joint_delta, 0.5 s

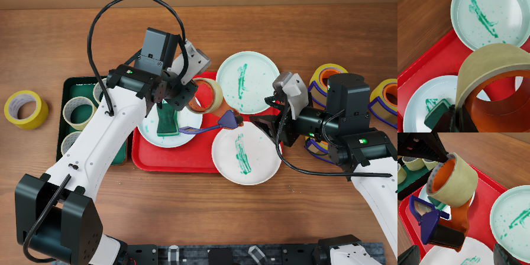R joints 9 70 49 -23 -40 -19, 306 -91 228, 46 72 -52, 77 -62 -18, 60. L joints -21 96 78 -41 10 22, 388 77 188, 42 -34 -84, -69 -72 -5, 5. Camera 27 36 890, 33 1 -94, 0 -100 -2

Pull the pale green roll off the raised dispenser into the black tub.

R601455435553698373501 L478586649330384346495
